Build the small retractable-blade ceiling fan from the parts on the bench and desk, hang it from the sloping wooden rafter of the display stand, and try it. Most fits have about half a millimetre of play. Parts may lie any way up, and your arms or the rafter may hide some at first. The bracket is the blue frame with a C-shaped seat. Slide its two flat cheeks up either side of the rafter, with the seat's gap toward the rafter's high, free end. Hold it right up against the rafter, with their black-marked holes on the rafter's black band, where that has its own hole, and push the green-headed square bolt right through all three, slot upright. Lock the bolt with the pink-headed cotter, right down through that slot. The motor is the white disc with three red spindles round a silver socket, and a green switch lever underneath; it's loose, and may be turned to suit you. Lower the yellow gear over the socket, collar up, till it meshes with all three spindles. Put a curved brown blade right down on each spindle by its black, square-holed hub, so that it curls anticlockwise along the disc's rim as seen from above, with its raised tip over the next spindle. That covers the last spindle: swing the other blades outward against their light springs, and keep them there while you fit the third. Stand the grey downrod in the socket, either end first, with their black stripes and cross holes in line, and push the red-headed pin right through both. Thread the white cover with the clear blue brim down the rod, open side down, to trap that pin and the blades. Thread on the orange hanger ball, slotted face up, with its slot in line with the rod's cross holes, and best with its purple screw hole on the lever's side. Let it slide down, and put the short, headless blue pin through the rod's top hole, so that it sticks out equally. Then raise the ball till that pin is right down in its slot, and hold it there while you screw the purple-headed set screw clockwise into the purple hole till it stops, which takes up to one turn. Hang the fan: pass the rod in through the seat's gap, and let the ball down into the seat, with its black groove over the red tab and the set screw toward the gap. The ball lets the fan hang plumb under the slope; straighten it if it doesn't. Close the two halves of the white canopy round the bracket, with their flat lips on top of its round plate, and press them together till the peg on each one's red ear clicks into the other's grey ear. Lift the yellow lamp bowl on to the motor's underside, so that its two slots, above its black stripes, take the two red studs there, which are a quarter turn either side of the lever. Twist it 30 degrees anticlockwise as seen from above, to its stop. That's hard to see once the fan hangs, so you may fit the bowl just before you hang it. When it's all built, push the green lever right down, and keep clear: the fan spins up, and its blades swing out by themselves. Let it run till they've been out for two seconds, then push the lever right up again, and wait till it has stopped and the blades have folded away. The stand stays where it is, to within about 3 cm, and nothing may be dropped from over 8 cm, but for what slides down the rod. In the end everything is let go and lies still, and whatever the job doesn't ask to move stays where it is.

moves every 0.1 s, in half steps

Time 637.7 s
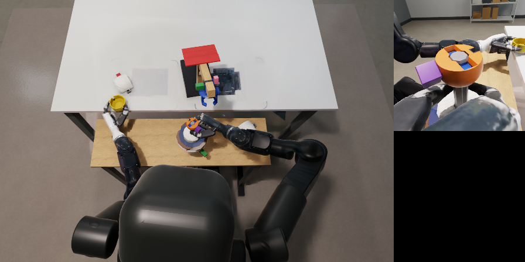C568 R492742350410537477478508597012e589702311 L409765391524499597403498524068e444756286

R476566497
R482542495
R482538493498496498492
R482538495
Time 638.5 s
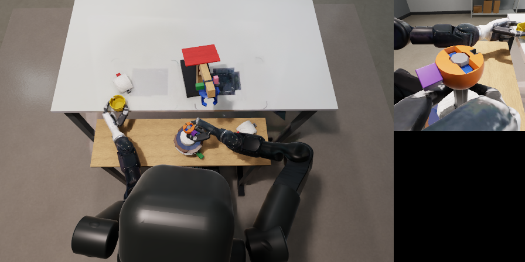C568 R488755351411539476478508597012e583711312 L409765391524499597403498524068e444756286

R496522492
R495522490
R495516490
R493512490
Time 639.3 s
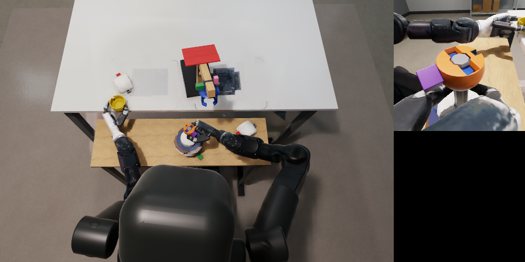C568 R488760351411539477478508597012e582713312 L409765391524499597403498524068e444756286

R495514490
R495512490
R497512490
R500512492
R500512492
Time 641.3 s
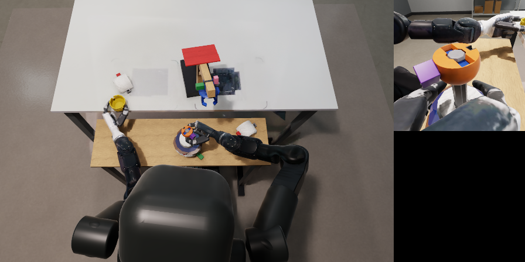C568 R487760350411539475477508597035e581715311 L409765391524499597403498524068e444756286

hold
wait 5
R502502502502498504500
R504504502504496508500
R508510502505496510500
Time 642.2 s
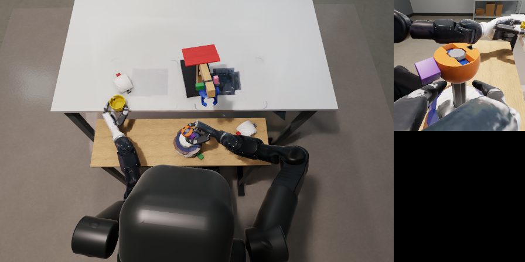C568 R488760350411537474474505597035e581716311 L409765391524499597403498524068e444756286

R508516500502496508500
R508518500502496508500
R508516500502496508500
R506510498e501528482
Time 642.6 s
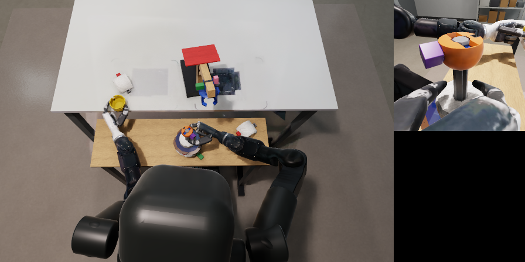C568 R489763350410533472471501596035e581719309 L409765391524499597403498524068e444756286

R502506498e501522486
R500506498
R500506496
hold
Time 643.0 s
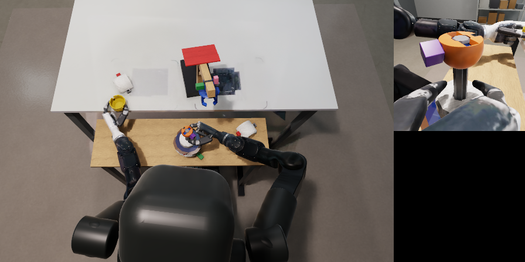C568 R490763350409532473471501596035e581721308 L409765391524499597403498524068e444756286

hold
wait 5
R498500498
hold
hold
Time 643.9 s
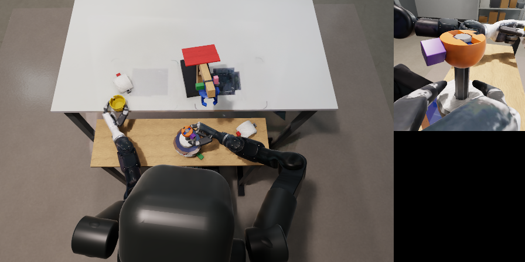C568 R489763350409532472471501596035e581721307 L409765391524499597403498524068e444756286

hold
hold
R500500500500500500461
R500500500500500500461
R500500500500500500488
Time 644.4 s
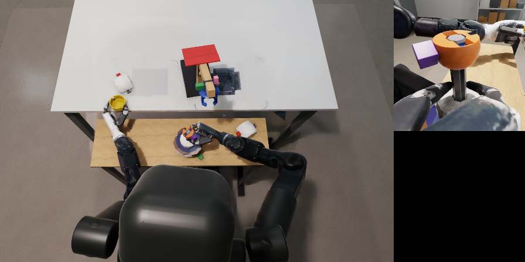C568 R489763350409532472471501596017e581721308 L409765391524499597403498524068e444756286

R500500500500500500488
R500500500500500500488
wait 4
R502490502
R504478504
R504470502
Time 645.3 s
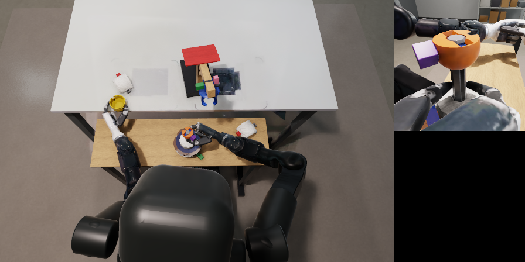C568 R489763349410533471471503596017e581721308 L409765391524499597403498524068e444756286

R502462504
R498464506e510496495
R497468510506500506490e504502496
R494474508504500506490
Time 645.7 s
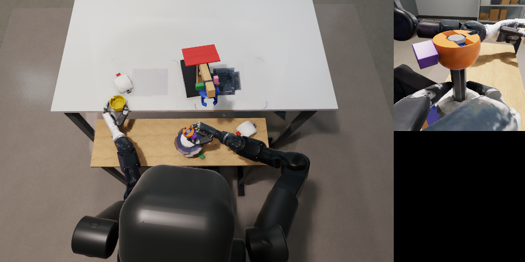C568 R490761349411534471471503596017e583720307 L409765391524499597403498524068e444756286

R494480502
R494480504502500506490
R494478504502500506490
R494480506502500506490
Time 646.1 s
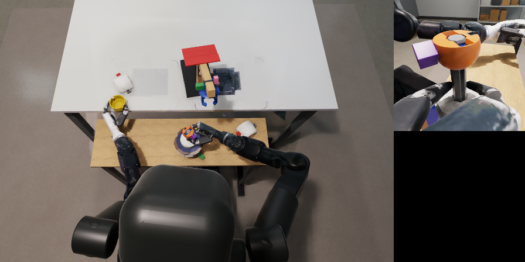C568 R490760349410533471470503595017e583720307 L409765391524499597403498524068e444756286

R496486504
R498490504
R500494502
hold
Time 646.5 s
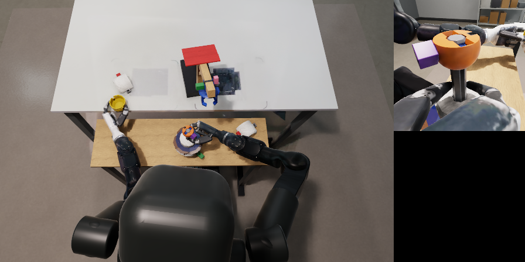C568 R489759349410532471470502595017e583719307 L409765391524499597403498524068e444756286

hold
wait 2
R502472502
R504444502502502500490
R516416499
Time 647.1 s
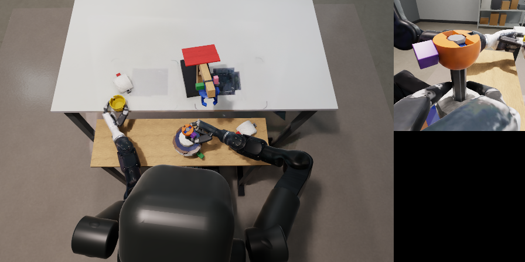C568 R489752348410531471470503595017e585716308 L409765391524499597403498524068e444756286

R528406495504504500490
R538406490504504498490
R541408488502504496490
R530444496502504496490e533464486
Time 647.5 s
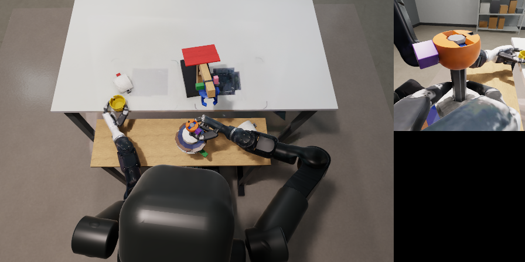C568 R494735346409531472472502596017e593706307 L409765391524499597403498524068e444756286

R518478505506504498490e515490489
R510506505
R504514498
R502510500
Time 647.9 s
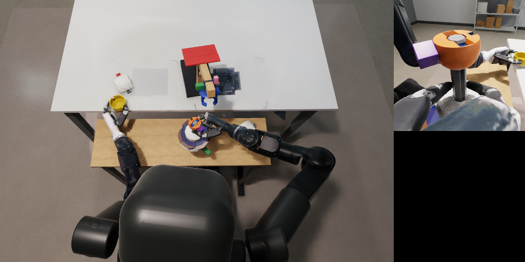C568 R496733347409532474473501596017e595704306 L409765391524499597403498524068e444756286

R502506500
R502506500
R502504500
R502504500
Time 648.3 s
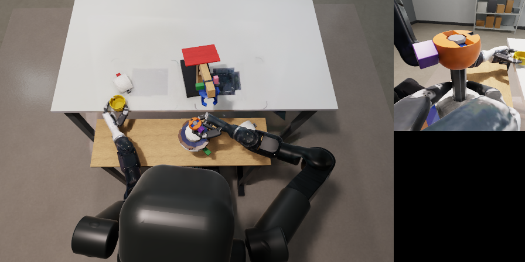C568 R496733347409532474473501596017e595704305 L409765391524499597403498524068e444756285

hold
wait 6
L500478500
L500456500
L500438498500504500490
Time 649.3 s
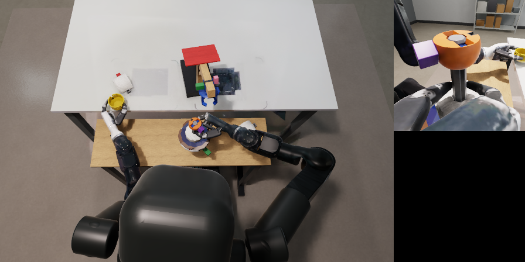C568 R496733346409532475473501596017e595704305 L408761392525500597403499525068e444756285

L502434498500506500490
L509438485502520502490
L517444475502534502490
L522468461500538502490
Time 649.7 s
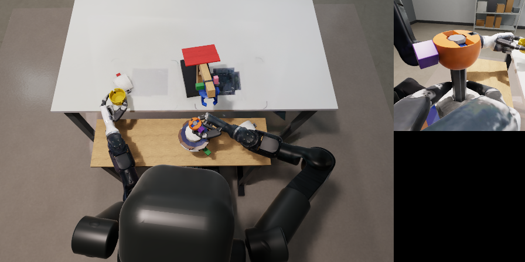C568 R496733346409532475473501596017e595704305 L413748390542498591409499542068e442757283

L520488453498536504490
L535506450496536502490
L543514450498538502490
L549522451498536502490
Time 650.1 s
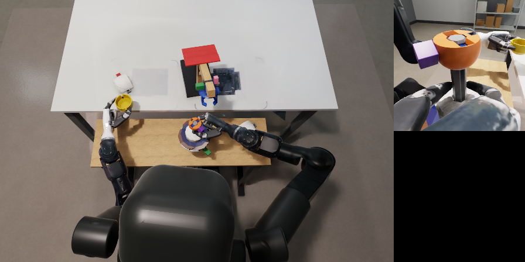C568 R496733346409532475473501596017e595704305 L422747382565499576424499565068e436760277

L549528451496534504490
L536522464498524502490e499506476
L538522468498522502490e505506482
L548524465498524500490
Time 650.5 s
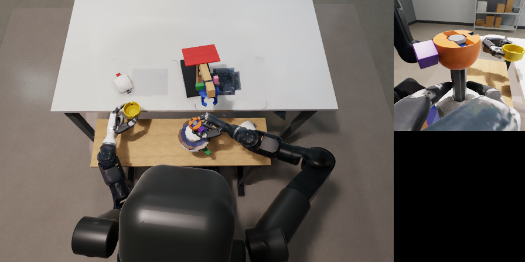C568 R496733346409532475473501596017e595704305 L431750375578500563437498578068e434761272

L552524467498526500490
L552528467498526500490
L556532467498526500490
L558534465498526500490
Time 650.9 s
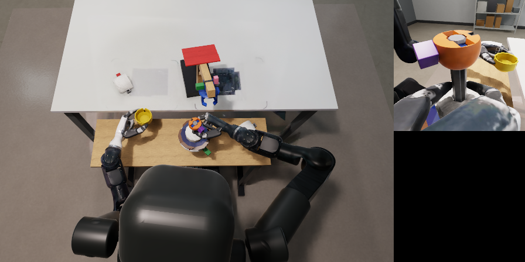C568 R496733346409532475473501596017e595704305 L443754369588500548452497588068e433762269

L558534467498526500490
L560534467498526500490
L562536467498526500490
L541524478498516498490
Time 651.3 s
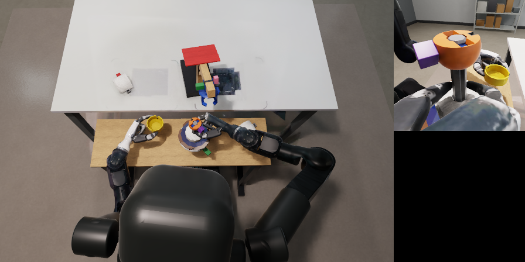C568 R496733346409532475473501596017e595704305 L454760364595501532468497595068e433762267

L541524478496516498490
L553528473498522500490
L566534468498526500490
L545524480498516498490
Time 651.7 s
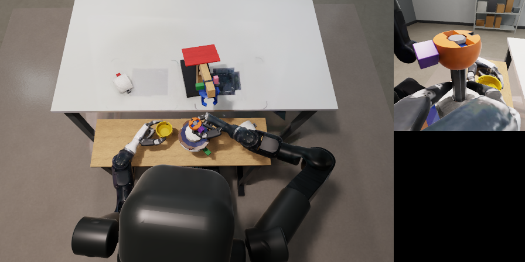C568 R496733346409532475473501596017e595704305 L464765360598502519481498598068e434762267

L547522479498516498490
L557524477500522500490
L571528472500526498490
L549518483500518498490
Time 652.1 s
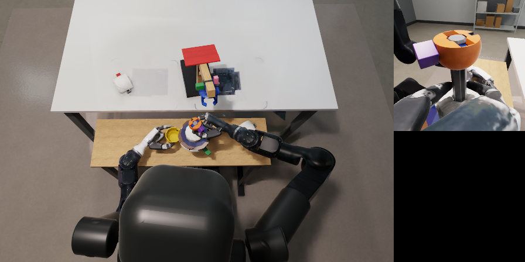C568 R496733346409532475473501596017e595704305 L474770355600501506494499600068e435762268

L549516485498518500490
L559520483500522500490
L569522478500524500490
L549514487500516500490e495496518
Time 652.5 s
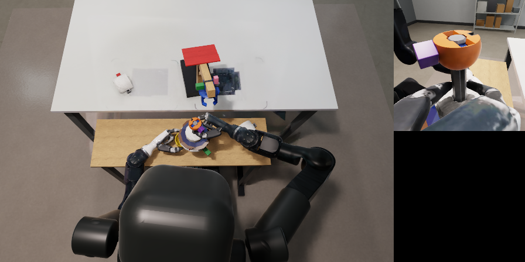C568 R496733346409532475473501596017e595704305 L485774352600501493507499600068e437761272

L543506488500518498490e491494522
L537506488500520500490
L536504490500518502490
L532498494502514500490
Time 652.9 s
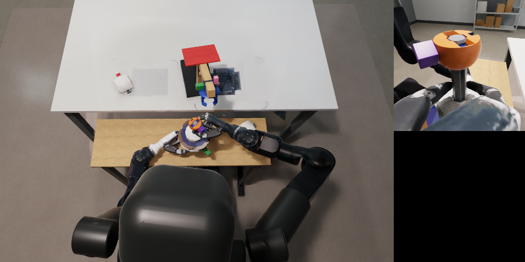C568 R496733346409532475473501596017e595704305 L492775349598501482518500598068e436760276

L528500495502512500490
L522500495500510500490
L516484493498508500490
L510468493498506500490
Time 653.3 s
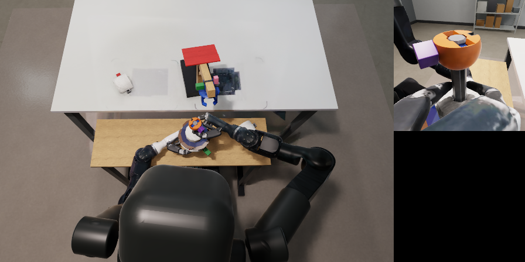C568 R496733346409532475473501596017e595704305 L495774349597502476524501597068e437760278

L506476496e488502497
L504490496e488500499
L498504496
L496504500
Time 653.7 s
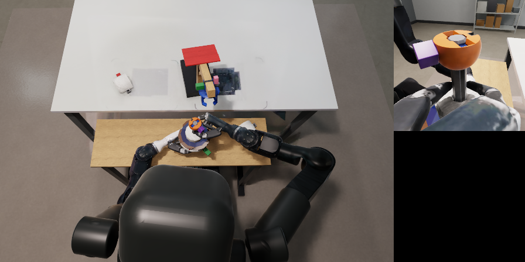C568 R496733346409532475473501596017e595704305 L496771348597501474526500597068e436760278

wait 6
L496496504504500502490
L495492510506498504490
L495490510508498506490
L494490508510500505490
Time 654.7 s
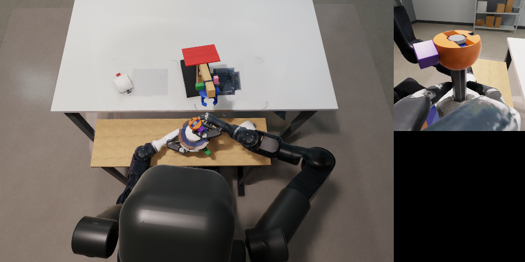C568 R496733346409532475473501596017e595704305 L495771349597503476524498597068e435760278

L496494506506500504490
L498496504
L502496502
L502496502
